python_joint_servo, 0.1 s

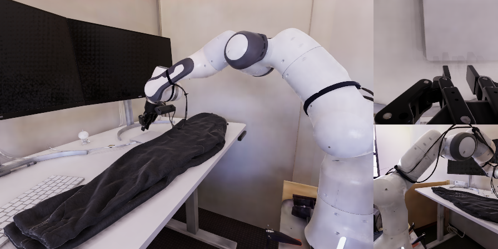R joints -28 42 17 -77 -5 144 -12, 816 -202 37, 44 2 -90, 2 100 3, 28. Camera 148 534 297, 47 -85 -25, -88 -47 -4
arm.servo_j([-0.484, 0.740, 0.293, -1.348, -0.080, 2.521, -0.211])
arm.gripper.move(0.028)

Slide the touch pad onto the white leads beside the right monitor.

arm.servo_j([-0.599, 0.724, 0.357, -1.371, -0.024, 2.449, -0.364])
arm.gripper.move(0.011)
